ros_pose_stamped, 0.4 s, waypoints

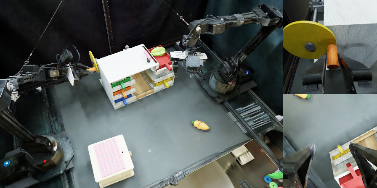R 17 -202 218, -20 16 -97, 45 89 5, 63. L 267 167 174, 5 -94 -35, -100 -5 0, 20. Camera -447 227 889, 54 -25 -80, -43 -90 0
right_pose: {position: {x: 0.0167, y: -0.2021, z: 0.2176}, orientation: {x: -0.224, y: -0.966, z: -0.056, w: 0.118}}
right_gripper: {position: 0.0631}
left_pose: {position: {x: 0.2673, y: 0.1675, z: 0.1739}, orientation: {x: 0.596, y: -0.566, z: 0.414, w: 0.391}}
left_gripper: {position: 0.0200}

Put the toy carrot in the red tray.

right_pose: {position: {x: -0.0393, y: -0.2059, z: 0.1789}, orientation: {x: -0.064, y: -0.990, z: -0.010, w: 0.128}}
right_gripper: {position: 0.0634}
left_pose: {position: {x: 0.2695, y: 0.1667, z: 0.1775}, orientation: {x: 0.594, y: -0.566, z: 0.417, w: 0.390}}
left_gripper: {position: 0.0134}
